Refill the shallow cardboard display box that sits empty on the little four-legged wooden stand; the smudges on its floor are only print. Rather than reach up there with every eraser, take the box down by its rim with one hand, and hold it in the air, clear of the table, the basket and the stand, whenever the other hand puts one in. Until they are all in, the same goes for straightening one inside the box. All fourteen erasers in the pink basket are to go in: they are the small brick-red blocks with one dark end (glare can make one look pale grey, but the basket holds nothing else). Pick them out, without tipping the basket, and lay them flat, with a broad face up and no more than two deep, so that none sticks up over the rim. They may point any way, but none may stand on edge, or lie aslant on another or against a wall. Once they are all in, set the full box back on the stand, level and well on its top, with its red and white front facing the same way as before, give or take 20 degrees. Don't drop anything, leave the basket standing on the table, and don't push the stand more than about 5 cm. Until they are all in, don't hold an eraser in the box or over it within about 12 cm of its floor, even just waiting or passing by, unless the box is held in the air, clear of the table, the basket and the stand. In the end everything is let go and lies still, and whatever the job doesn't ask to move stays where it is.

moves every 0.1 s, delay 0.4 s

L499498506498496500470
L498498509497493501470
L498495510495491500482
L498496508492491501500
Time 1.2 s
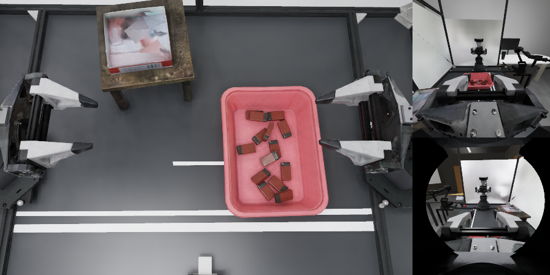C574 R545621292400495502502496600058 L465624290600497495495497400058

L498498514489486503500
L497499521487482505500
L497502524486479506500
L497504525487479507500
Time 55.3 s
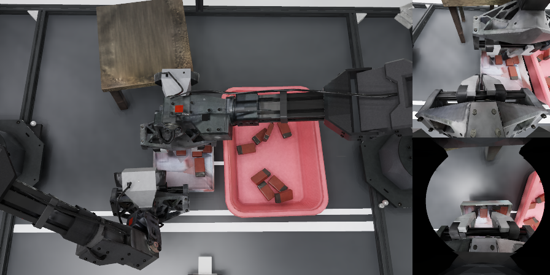C574 R492690300501600499600499505033 L476691286500565576600496503002

R524464490500497505500
R533476485499495504500
R524484487499496503500
R525486486500495503500
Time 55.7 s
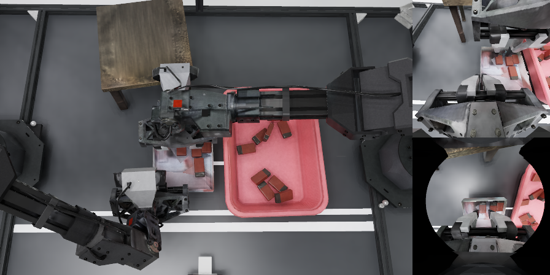C574 R493683300503600499600497505026 L476691286499565576600497504002

R532489487500495503500
R537488484500495504500
R526488489500496504500
R526491489500496503530
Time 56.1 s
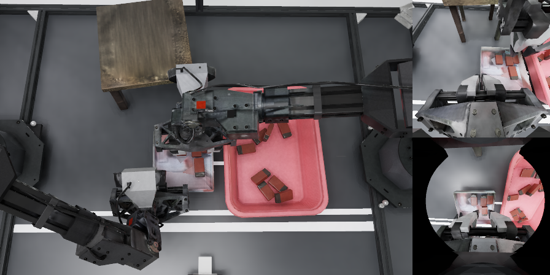C574 R500679296501600498600499508026 L476691286499565576600497504002

R533493488499496503530
R539493485499495503518
R527492489500496503500
R527494489500496502500
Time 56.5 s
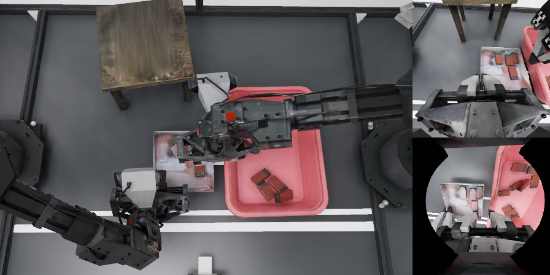C574 R511678291500600498599500513032 L476691286499565576600497504002

R533495488500496502500
R539496485499496502500
R527496489499497502500
R527497490499497502500
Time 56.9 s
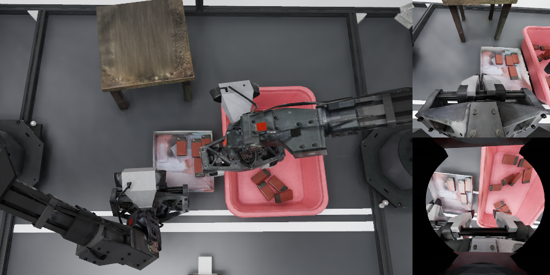C574 R522678286498600497598502517055 L476691286499565576600497504002

R532499489500497502500
R535499486500496502500
R527499489500497502500
R523504493500497501500
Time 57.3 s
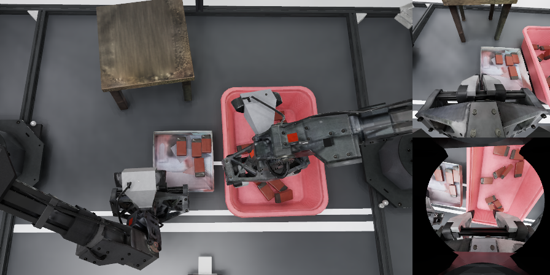C574 R532677282497600496598503522055 L476691286499565576600497504002

R520508495
R518509495500498500500
R515507496
R513505497500498500500
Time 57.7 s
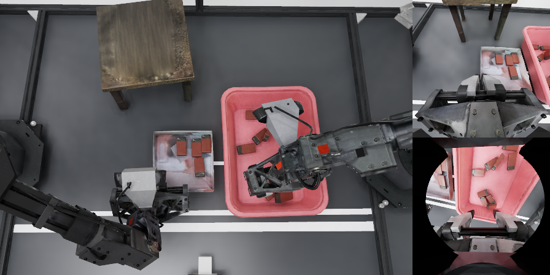C574 R541678277496600496597505525055 L476691286499565576600497504002

R511505498
R510505498
R510504498500499501500
R510504498
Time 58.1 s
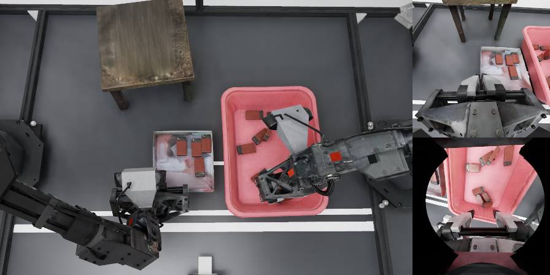C574 R546680275496600496596505528055 L476691286499565576600497504002

R509504498500499500500
R507503500
R506502501
R504501502
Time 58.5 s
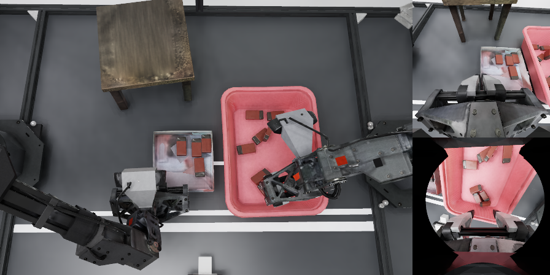C574 R548682274495600496596506529055 L476691286499565576600497504002

R504501502
R504501502
R504501502
R503500501
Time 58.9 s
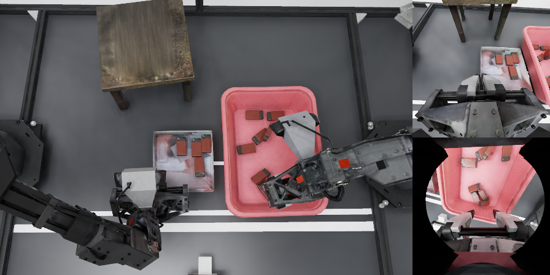C574 R549682273496600496595505530055 L476691286499565576600497504002

hold
hold
hold
hold
hold
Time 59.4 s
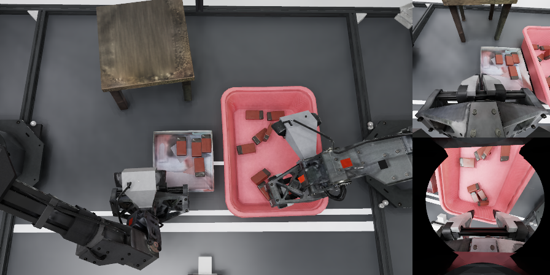C574 R550682274496600496595505530055 L476691286499565576600497504002

R499515501499500502500
R498529503498500504500
R498535503498500504500
R498533502498500503500
R498527501
R498522501
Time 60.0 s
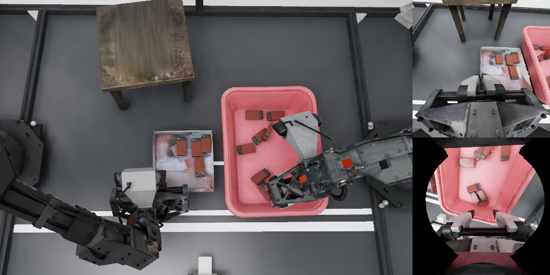C574 R550685273494600495595508530055 L476691286499565576600497504002

R500517501
R500513501
R501510501
R502507502
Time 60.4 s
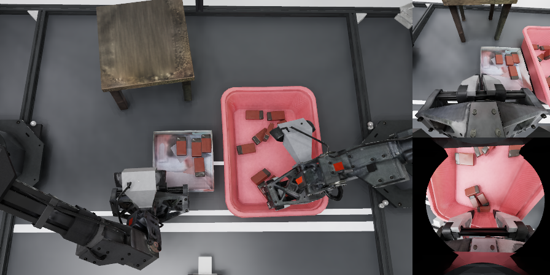C574 R549694273489599493594513531055 L476691286499565576600497504002

R501503501500500499478
R501500500500500500478
R500500500500500500488
R500500501500501500491
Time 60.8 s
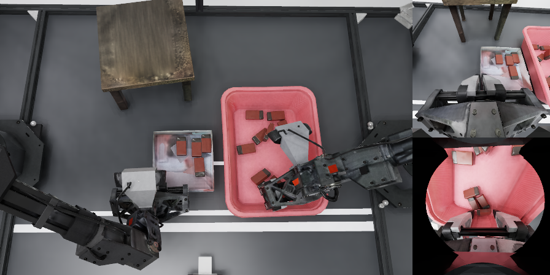C574 R549697273489599493594513530055 L476691286499565576600497504002

R497485501500500501491
R494469502500501502491
R493450502
R493438502
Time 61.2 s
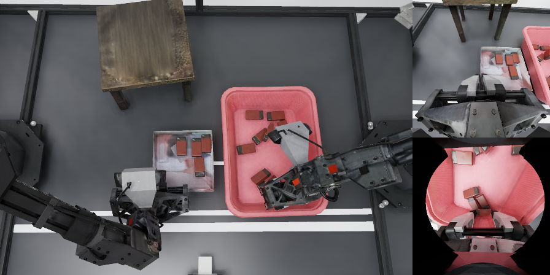C574 R549697273489599493594513530043 L476691286499565576600497504002

R487449502500501500490
R480463503499501499490
R484481503
R490491502
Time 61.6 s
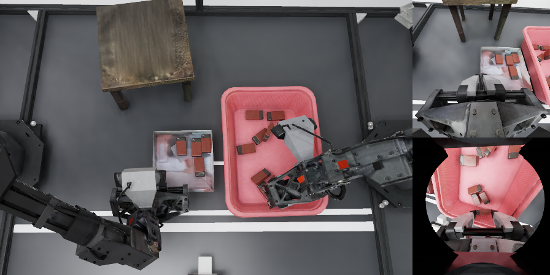C574 R549687273488599493594513531043 L476691286499565576600497504002

R494498502
R495499502
R495500502
R495500501
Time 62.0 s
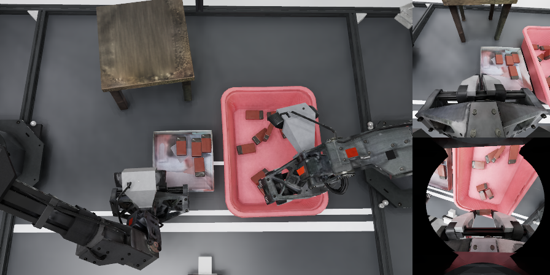C574 R545675273489599492594513530043 L476691286499565576600497504002

R497500501
R498499500
hold
hold
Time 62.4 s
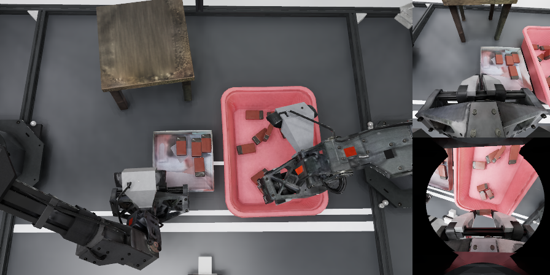C574 R544675274489599492595513530043 L476691286499565576600497504002

hold
hold
R488501508499501500490
R475500516499503499490
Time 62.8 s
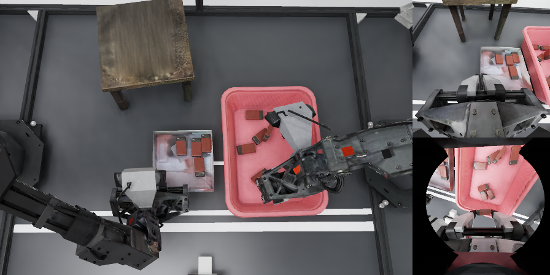C574 R544675274489599492595513530043 L476691286499565576600497504002

R466500523498505498490
R476500516498504498490
R476499515498503498490
R472499516498503498490
R467499521498504498490
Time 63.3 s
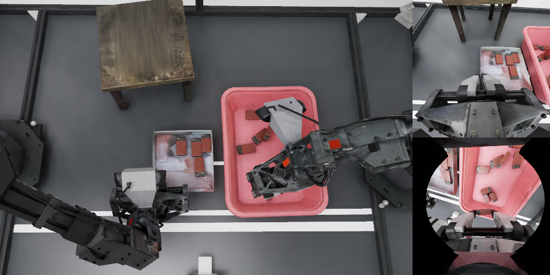C574 R540675276489599492595513529043 L476691286499565576600497504002

R476498517498503499490
R476498516498503499490
R471497517498504499490
R468497519497504498490
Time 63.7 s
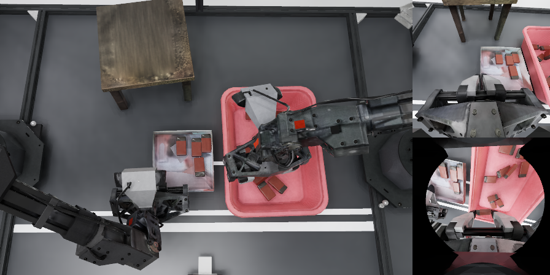C574 R529675283492599489597510524043 L476691286499565576600497504002

R467497522497505498490
R466497522497505498490
R472496516498504499490
R472495516497505498490
